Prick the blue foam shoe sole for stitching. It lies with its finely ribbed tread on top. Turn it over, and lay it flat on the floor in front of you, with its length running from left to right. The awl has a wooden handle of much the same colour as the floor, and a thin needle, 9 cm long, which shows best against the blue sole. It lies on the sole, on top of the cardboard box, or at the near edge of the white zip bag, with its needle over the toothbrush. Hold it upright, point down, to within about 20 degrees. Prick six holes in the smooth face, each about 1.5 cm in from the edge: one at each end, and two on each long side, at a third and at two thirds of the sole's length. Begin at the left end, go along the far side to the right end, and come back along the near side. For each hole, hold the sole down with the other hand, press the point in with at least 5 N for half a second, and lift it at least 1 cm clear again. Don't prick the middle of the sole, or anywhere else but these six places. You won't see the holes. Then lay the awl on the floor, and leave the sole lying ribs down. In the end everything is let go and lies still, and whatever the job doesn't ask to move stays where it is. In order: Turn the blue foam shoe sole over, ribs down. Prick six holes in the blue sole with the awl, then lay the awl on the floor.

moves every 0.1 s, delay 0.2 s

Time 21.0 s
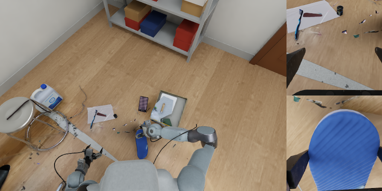C563 R486842324457590506583538541094e594729295 L408817302518558580597500478101e402733162

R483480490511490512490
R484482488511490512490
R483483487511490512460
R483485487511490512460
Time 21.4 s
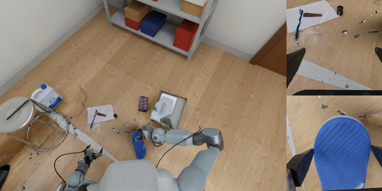C563 R479834320441579512569542559067e599727291 L408817302518558580597500478101e402733162

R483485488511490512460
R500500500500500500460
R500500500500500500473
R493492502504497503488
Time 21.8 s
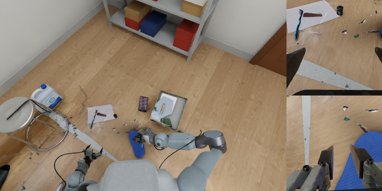C563 R475831316431571513559543569012e601727289 L408817302518558580597500478101e402733162

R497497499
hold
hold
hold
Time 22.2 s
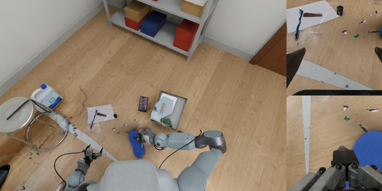C563 R473829316429569514556542571000e602725290 L408817302518558580597500478101e402734163

R508496508503494498540 L513506505494497499500
R516492516505487496540 L525512511487494498500
R516493521505490497540 L527504514491496498500
R516494521505491497525 L527502516492496498500
R518494518504487495512 L529511513487494498500
R516494520504491496505 L527504515491496498500
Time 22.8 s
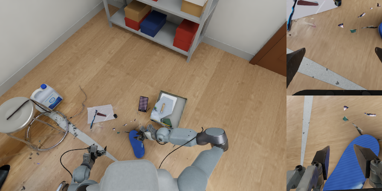C563 R478827320430571506544536582047e602720292 L415823305513571569599496486101e403741169

R515493522505491496500 L526504516492496498500e471512534
R518493517505486495500 L529510514488494498500e432498558
R514493520505490496500e499490505 L525508511490498499500
R514493520505491497500e499492504 L525510510489498499500
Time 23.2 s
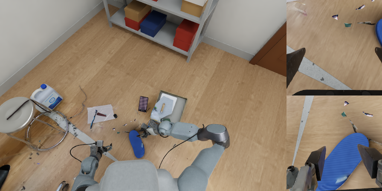C563 R485824326434575498530529591052e602714295 L426826311510581558599490498101e397748182

R517492518505487496500 L529514511486495498500e470510569
R515493520504490497500 L521508513490497500500e481508555
R512493520504490497500 L521509513490497500500
R516493519505487495500 L526514512487494499500
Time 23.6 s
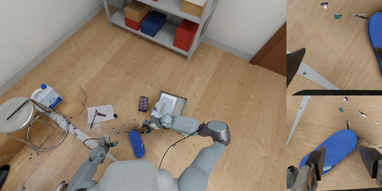C563 R491821332439579493517522596052e601709298 L436831315509589544599488505101e384751205

R513492520505490497500 L522510514491496499500
R513492519505490497500 L521510514491496499500e512514543
R518494518505487495500 L525515512486494499500e520517549
R513493519505490497500 L521510514490496499500
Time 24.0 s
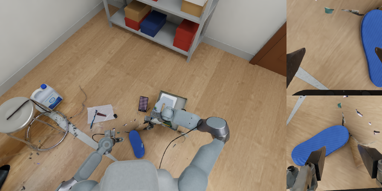C563 R497820337445582487502516599052e598705302 L445836318508595529598487515101e388758223

R514493520505490497500e494494506 L520511514490495499500
R517493518505486496500 L523516511486493499500e522508547
R511491519504490497500 L522512512490495499500e511499544
R513492520504490496500 L515513513490496500500
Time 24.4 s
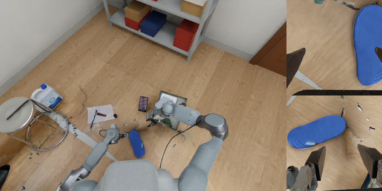C563 R504817343452586483484510598052e595701305 L456841323510599511596487525101e396763239

R517493519505487496500 L523517511486494499500
R513493519505490497500 L520513511489495499500
R514494518505490496500 L517515510489494499500e514491541
R517493519505487496500 L520519510486493499500e519487548
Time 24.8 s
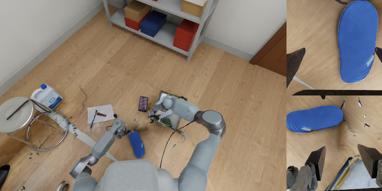C563 R510815350459589482470506595052e591698308 L465846328511599497594490533101e405764256

R513492518504490497500 L514514512490496501500
R515493519504490496500 L513519509489495500500
R517493519505486495500e491498506 L515527507485493499500e534486541
R513493518505490497500e494499503 L512521506489494500500e525484537
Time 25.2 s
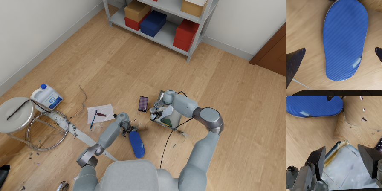C563 R516813356467592480454503589052e588695310 L472853331514597481591495541101e414761270

R513493519505489498500 L495510505496498503500
R519493521505484495500 L494503500
R522490527506484494500
R522490527507484495500 Le491489511
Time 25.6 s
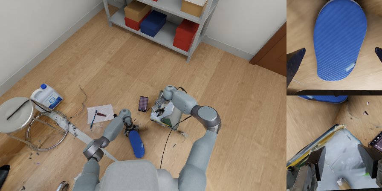C563 R523810363476595481438500578052e584694312 L475859333515595473589499546101e420757279

R523492526507483495500 Le489486514
R522492525506483494500 L494501503
R513494516504491496500
R512496515504492497500e497503501 L502500498
